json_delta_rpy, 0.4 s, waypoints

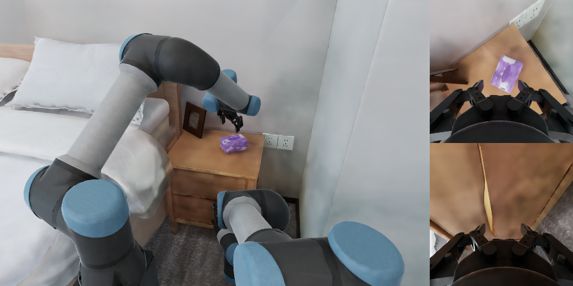R 594 150 256, 84 52 -12, -14 -1 -99, 85. L 837 125 600, 30 -1 -95, -52 -84 -16, 85. Camera -355 -80 1202, 84 20 -50, 23 -97 0

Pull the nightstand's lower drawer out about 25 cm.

{"right": {"position": {"x": 1.6, "y": 1.4, "z": -6.1}, "rotation": {"roll": 0.0, "pitch": 0.6, "yaw": 0.1}}, "left": {"position": {"x": 0.6, "y": -2.6, "z": -5.9}, "rotation": {"roll": 0.1, "pitch": 0.2, "yaw": 0.0}}}
